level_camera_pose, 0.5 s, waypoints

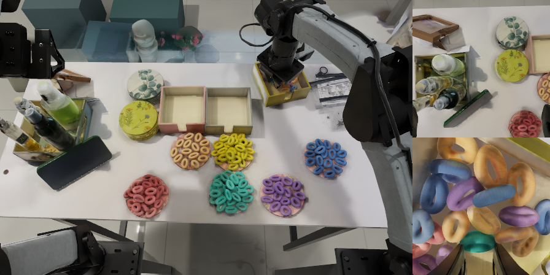R 171 652 480, 4 100 7, 66 2 -75, 24. L -291 354 305, 2 87 49, 100 0 -4, 98. Camera 679, -2 90 43, 100 2 0
R543663370504600507566502425024 L427588326502587549600500496098

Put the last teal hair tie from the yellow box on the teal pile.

R543645368500599516580510440020
